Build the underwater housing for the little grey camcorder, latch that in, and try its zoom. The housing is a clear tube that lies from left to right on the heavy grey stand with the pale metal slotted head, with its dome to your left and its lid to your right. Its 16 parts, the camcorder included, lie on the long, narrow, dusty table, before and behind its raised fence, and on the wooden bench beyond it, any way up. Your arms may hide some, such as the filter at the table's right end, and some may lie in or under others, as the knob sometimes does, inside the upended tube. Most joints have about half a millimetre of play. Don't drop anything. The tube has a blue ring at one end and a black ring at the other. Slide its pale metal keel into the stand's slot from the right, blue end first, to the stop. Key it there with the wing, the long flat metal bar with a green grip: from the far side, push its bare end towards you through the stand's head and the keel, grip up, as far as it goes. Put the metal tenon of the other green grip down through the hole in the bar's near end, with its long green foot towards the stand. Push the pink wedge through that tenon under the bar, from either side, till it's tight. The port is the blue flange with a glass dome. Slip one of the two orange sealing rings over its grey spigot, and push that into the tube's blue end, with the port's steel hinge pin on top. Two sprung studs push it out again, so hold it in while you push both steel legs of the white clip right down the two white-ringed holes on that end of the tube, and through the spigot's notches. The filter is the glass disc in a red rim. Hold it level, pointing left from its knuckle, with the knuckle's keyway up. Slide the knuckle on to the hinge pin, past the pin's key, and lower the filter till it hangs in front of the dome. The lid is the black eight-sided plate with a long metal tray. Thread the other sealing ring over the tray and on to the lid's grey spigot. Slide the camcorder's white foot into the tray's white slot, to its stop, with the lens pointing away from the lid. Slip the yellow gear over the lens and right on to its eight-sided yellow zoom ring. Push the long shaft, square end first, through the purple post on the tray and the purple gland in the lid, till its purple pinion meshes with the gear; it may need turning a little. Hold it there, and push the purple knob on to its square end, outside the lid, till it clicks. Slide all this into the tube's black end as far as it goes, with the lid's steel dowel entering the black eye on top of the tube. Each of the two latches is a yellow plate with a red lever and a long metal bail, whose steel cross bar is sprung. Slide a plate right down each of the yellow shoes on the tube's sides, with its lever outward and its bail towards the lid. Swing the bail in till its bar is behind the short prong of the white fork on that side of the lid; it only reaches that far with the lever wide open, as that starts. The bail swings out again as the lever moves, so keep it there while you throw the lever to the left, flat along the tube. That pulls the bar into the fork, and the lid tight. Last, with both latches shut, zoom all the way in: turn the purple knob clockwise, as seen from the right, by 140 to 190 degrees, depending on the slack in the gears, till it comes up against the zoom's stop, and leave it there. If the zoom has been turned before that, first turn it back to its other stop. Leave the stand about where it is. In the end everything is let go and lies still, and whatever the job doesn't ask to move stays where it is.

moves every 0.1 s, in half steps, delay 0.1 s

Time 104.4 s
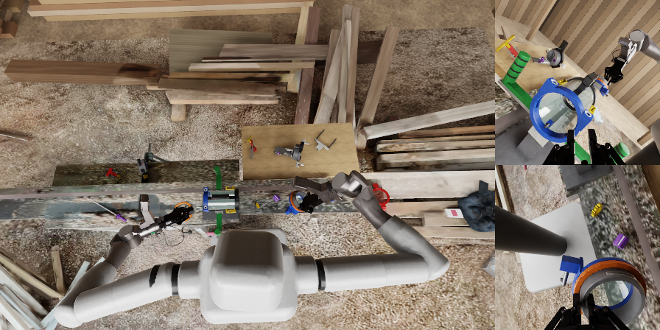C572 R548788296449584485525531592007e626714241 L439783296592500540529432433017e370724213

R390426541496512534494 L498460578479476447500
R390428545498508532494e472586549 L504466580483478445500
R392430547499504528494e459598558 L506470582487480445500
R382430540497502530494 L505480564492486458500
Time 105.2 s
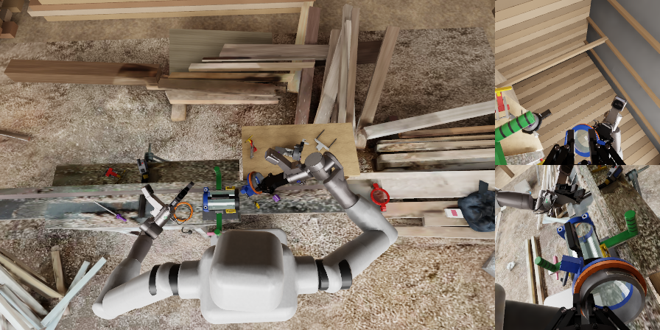C572 R502762311420557484516547587007e608743265 L439774320568463563496412452017e382749213

R369452522493494522494e408532576 Le508508490
R365462513485496523494e405530561 Le510510490
R367470512481498523494
R379478508473502527494
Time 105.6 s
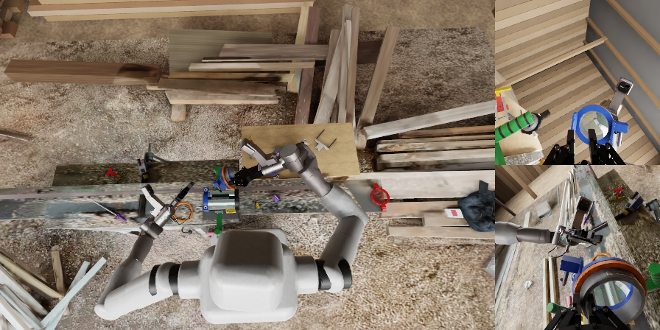C572 R475754315412543478507556583007e590752278 L439773320568462563496412452017e383750212

R392484507465506528494
R425494510467508524494e446530495
R449496512473510521494e474516495
R479502511488506509494
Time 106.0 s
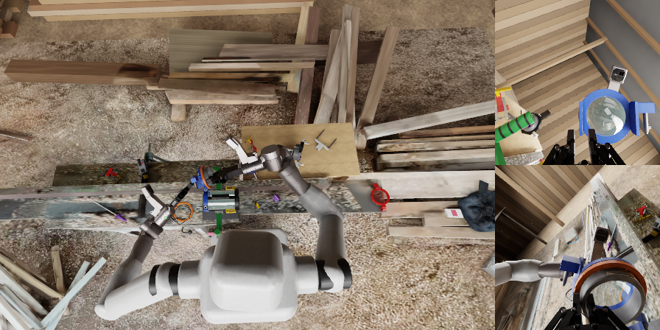C572 R456752317405521475499573569007e574760280 L439774320568463563496412452017e383750212

R494500502
R498494502
R498494504
R498494502
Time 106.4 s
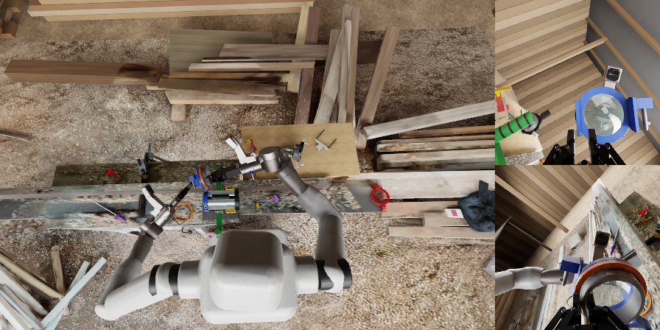C572 R454753317405518476498575566007e573760279 L439774320568463563496412452017e383751212

R500494502
R500494502
R500494502
R500494502
R500494502
R500496502
R500496502
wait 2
L514496511
L527492519
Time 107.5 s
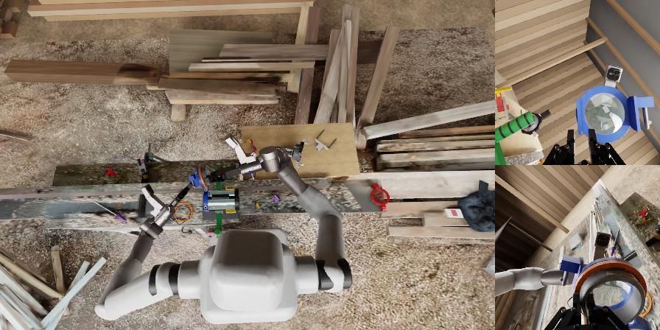C572 R454752318405518476497575566007e573760280 L439774320568463563496412453017e383751212

L537482526
L537480528
L529480523
L523484517
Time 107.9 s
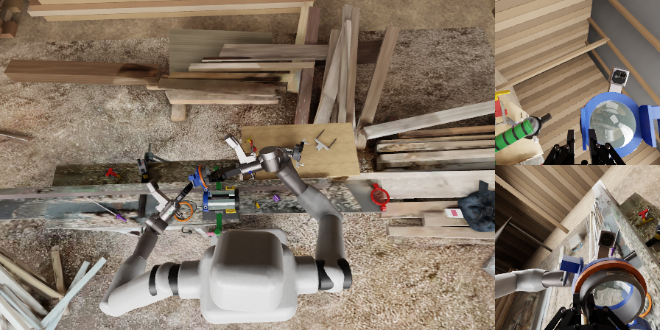C572 R454752318405518476497575566007e573760280 L445772326568463563496412453017e385754214

L514490509500500500484
L506494500500502500484
L502498498500500500494
hold
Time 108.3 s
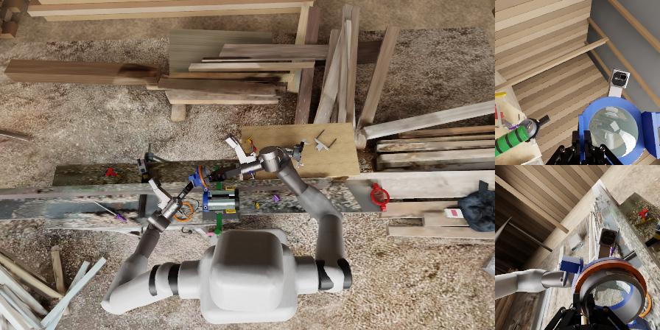C572 R454752318405518476498575566007e573760280 L448770327568463563496412453005e385755215

hold
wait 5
R500500500500500500518
R500500500500500500518
R500502500500500500513
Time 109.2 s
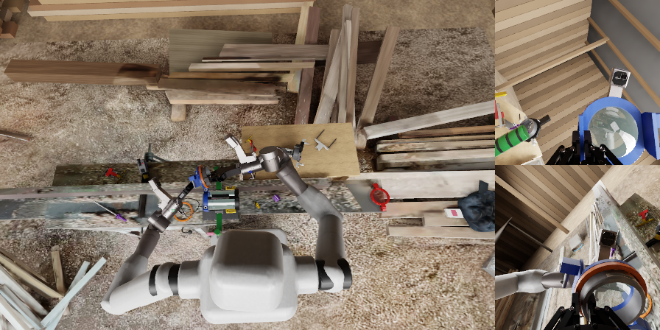C572 R454752318404517476497575566016e573760280 L448770327568464563497412453005e385755215

R500504498 L498496502
R500506498 L498496502
R500506498 L498496502
R500506498
R520502503
R542498508
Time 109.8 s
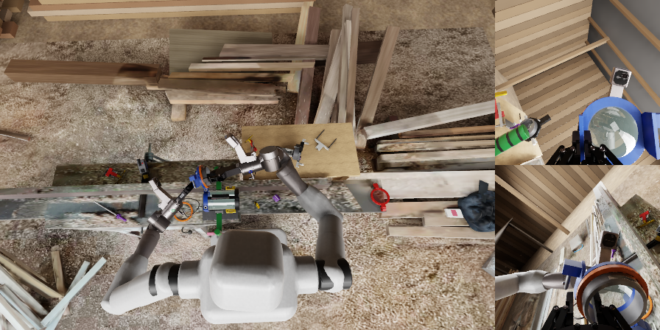C572 R455751318404517476497575566024e574760280 L448770327568464563496412453005e385755215

R551498514
R547500514e550468506
R526502507e536474508
R510510504
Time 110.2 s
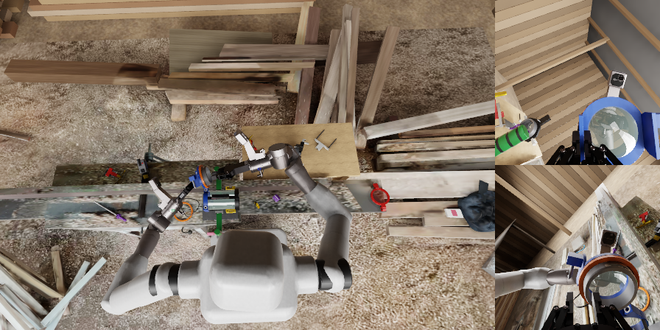C572 R463749320404516476496575566024e580757280 L448770327568463563496412453005e385755215

R502508498
R502508498
R502508498
R502508500
R502508500
R502508500
R502508500
R502508500
R502508500
R502508500
